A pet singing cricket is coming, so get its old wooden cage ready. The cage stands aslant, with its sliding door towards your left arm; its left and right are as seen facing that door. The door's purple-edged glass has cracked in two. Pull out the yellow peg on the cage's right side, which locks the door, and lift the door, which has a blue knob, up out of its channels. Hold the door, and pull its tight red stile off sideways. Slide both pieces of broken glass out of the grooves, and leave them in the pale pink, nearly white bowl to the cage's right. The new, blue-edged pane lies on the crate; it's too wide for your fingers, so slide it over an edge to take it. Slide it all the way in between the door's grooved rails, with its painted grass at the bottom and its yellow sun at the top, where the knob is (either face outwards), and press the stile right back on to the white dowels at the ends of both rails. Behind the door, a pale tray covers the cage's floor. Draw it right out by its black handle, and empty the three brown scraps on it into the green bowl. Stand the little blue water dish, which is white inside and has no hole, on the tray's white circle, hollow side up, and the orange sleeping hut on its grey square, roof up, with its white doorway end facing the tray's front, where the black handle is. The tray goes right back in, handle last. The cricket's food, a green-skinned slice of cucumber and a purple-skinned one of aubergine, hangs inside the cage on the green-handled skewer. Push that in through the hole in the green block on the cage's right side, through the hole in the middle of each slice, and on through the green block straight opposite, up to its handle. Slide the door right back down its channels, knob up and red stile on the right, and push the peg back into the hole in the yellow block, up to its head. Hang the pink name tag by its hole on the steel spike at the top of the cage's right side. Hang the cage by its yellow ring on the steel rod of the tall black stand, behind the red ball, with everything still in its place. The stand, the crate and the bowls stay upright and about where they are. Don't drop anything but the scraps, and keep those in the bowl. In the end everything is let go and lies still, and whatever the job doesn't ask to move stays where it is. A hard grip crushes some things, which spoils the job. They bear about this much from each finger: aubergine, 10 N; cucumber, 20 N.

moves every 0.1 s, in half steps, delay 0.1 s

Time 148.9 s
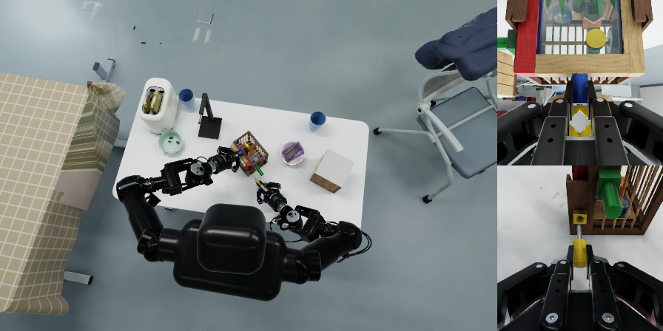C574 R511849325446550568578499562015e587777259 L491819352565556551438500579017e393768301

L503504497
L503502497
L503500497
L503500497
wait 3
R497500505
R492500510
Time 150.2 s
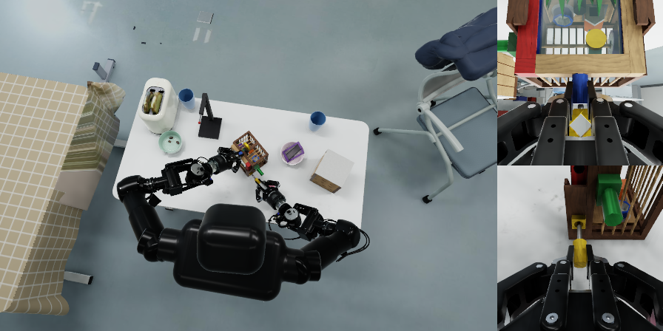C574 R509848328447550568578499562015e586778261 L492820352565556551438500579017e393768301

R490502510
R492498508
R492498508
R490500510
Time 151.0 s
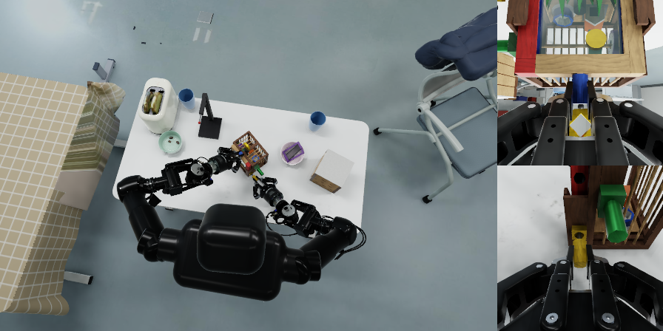C574 R506849332446550568578499562015e583779263 L492820352565556551438500579016e393768301

R492500510
R490500510
R492500508
R500500500
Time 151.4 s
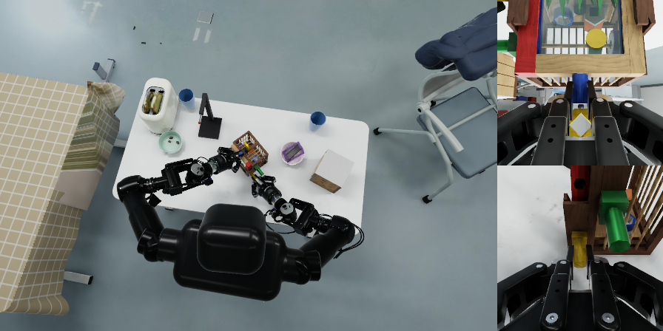C574 R505849333446550568578499562015e582780264 L491819352565556551438500579016e393768301

R500500500
hold
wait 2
R498500500500500500522 L502500498500500498530
R498500500500500500522 L500500498500500498530
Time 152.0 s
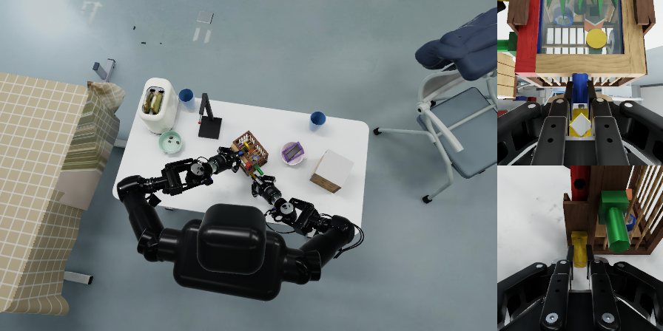C574 R505849333446550568578499562020e582780264 L492819351566556551439500579023e393768301

R500500500500500500516 L497502503500498500522
L495502505502498502505
R514488482 L495502507500500502500
R527474465 L497500507
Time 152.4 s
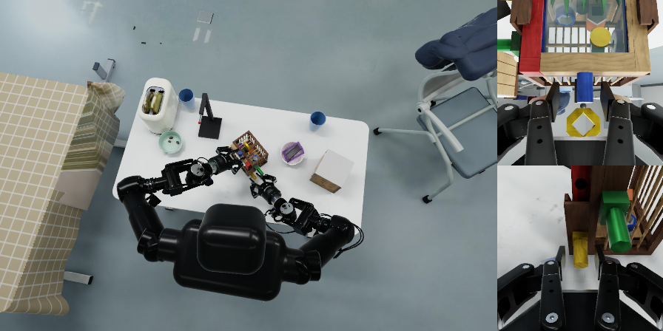C574 R507847332447549569579499562035e585777263 L492820351566556550439500579045e393768301

R529474458502488491513 L498498509
R528478461505478485513 L499498506
R527482473510458471508 L499498504
R524486478513440460500 L499496504
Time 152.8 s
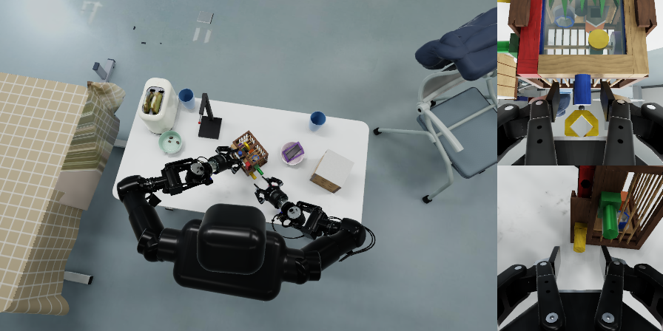C574 R511843325441554560565488575048e590770263 L492820352565557550439500579045e393768301

R526488490518436455500 L499496504
R527492494518436453500 L498498502
R530496495516436453500
R531494499516436455500e496454528
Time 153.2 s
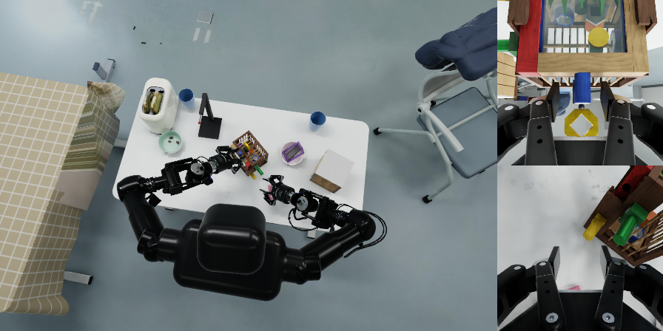C574 R517842322438571535507461592048e592756269 L492820352565556550439500579045e393768301

R529498502516434455500e490460529
R528498504518436455500
R525500502518436455500
R525500501516434455500
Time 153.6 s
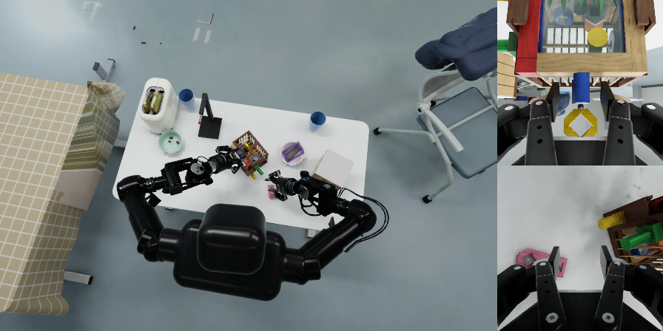C574 R523842322453586518451457576048e588747277 L491820352565556551439500579045e393768301

R526502504516434455500
R526504506516434455500
R528508506514434454500
R528508506516434453500
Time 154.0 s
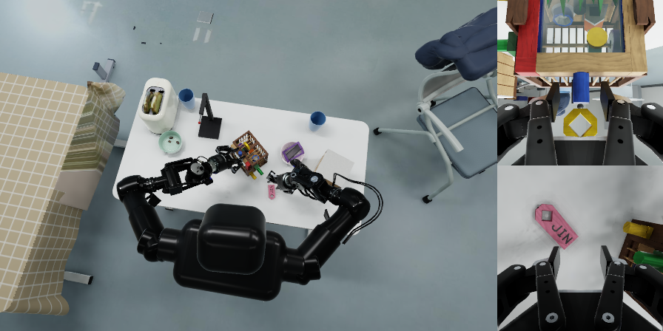C574 R528843323474596511414472543048e581741284 L491820352565556551439500579045e393768301

R527510508515438458500e436460545
R522514507513440460500e430460543
R521512512511452467500
R513508505507468478500
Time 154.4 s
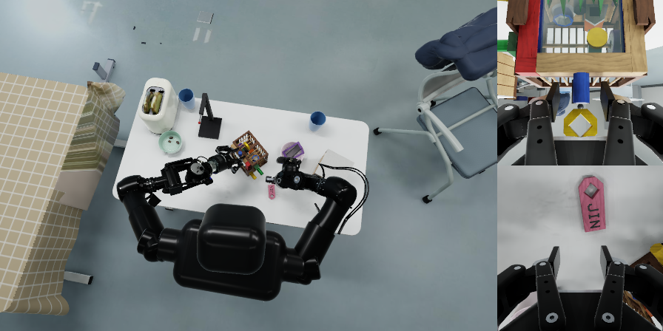C574 R533845325496599516400496502048e571735291 L491820352565556551439500579045e393768301

R511506502503484487500
R503502495499496496500e483490506
R501502496e489490505
hold
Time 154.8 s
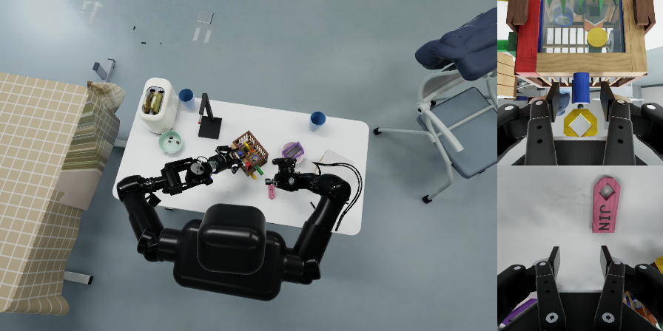C574 R534846326500599517400501495048e567734293 L491820352565556551439500579045e393768301

hold
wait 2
R480510492 L515500511506502490500
R456520485500498498500 L530500522512504481500
R454536478 L532508522508502488500
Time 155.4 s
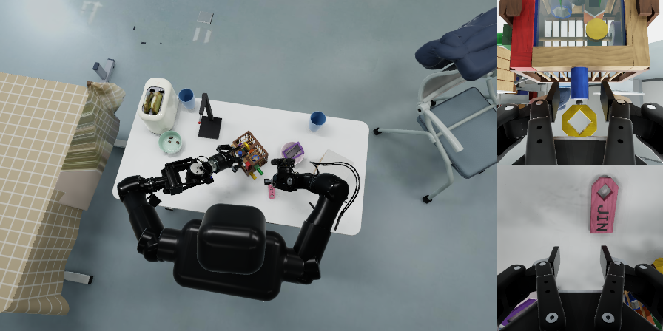C574 R529849324501599517400502495048e563736295 L495819355570548553440500580045e395770301

R466546477e455522518 L529510520
R484546477e462518513 L525502513
R498540482 L518498508
R501528487 L509498504500502500480
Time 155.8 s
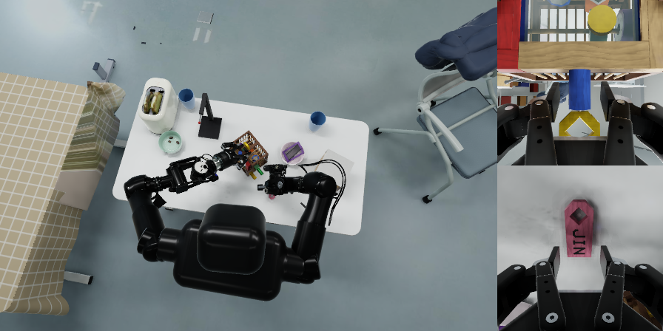C574 R526856320501599517400502494048e558740297 L498820358570548553440500580045e398772302

R500516492 L504498501500502500480
R500506498500498500486 L502498502500500500472
R500504498500500500486 L502500500500500500482
R500502500500500500475 L502500500500500500487
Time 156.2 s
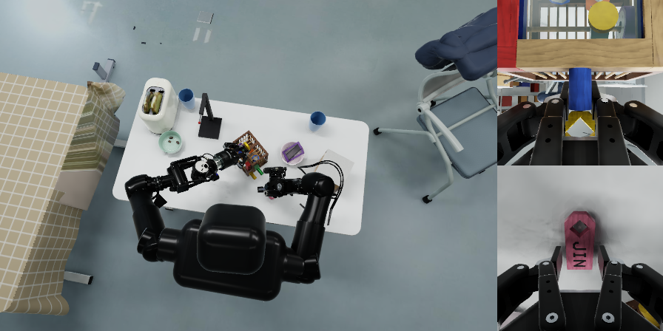C574 R526858319501599517400502494036e557741298 L499820358571547553440500580023e399772302

R500502500500500500482e486492503 L502500500500500500487
R500500500500500500489e488492503 L502500500500500500487
R500500500500500500490
R500500500500500500490
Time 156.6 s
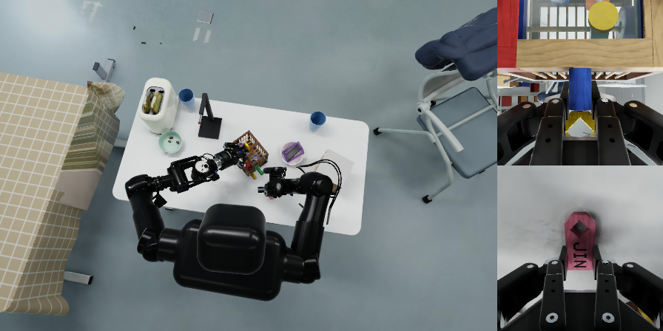C574 R526858319501599517400502494029e556739298 L499820358570547553440500580023e399772302

hold
R500476500500502502490
R500450500
R500448510495524515490
R499460513489544531490
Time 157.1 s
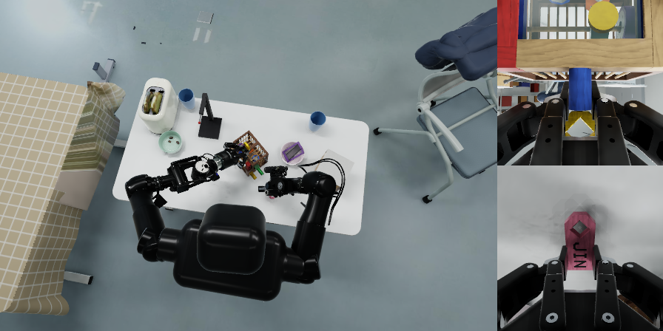C574 R526851319494599514400493506029e562736295 L499820358570547553440500580023e399772302

R502470520487558540490
R504474519485564542490
R504476519485566542490
R504476518487566542490
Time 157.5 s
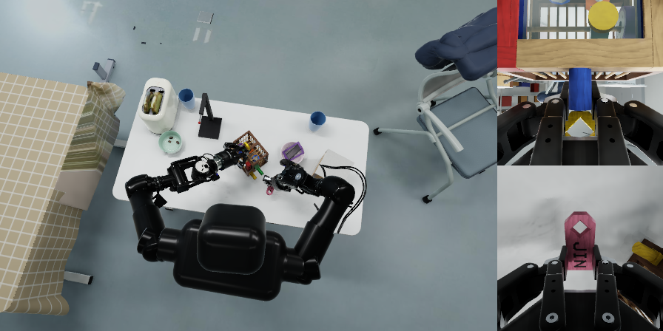C574 R525845323469595511420468551029e575737288 L499820358570547553440500580023e399772302

R504476518485566542490
R506478517485564542490
R506478519485564542490
R506478517485564542490
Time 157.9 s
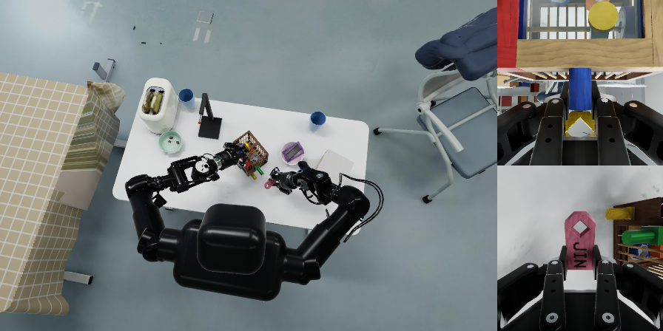C574 R526840326448583521466457584029e586741280 L499820358570547553440500580023e399772302

R506476517485564542490
R503476514483564543490
R503478514483564543490
R503478514485564542490e532532450
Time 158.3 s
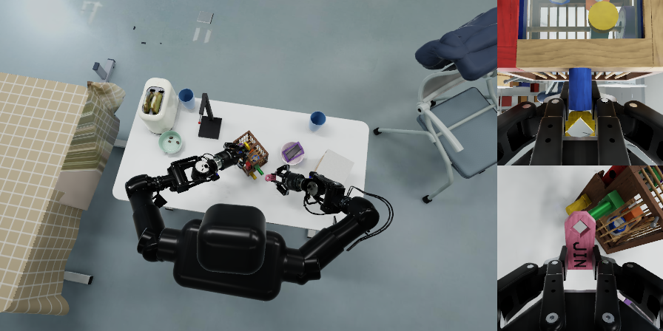C574 R526834331439568540522466591029e592746271 L499820358570547553440500580023e399772302

R505478511485564542490e528534451
R505478511483564543490
R502480510485560540490
R500478510486556538490
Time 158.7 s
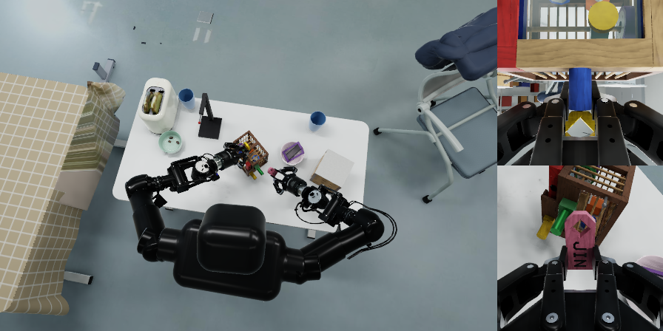C574 R527830334444556561568489572029e596751265 L499820358570547553440500580023e399772302

R492490512490538527490
R486500518495520515490
R479506523498508509490
R480510527
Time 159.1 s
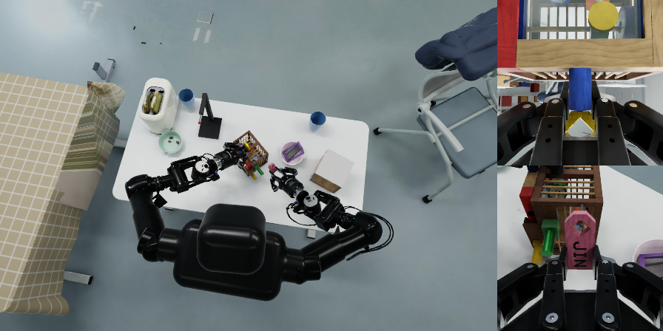C574 R525830338448552567579499562029e595755265 L499820358570547553440500580023e399772302

R488506517
R495500507
R499498504
R498498502
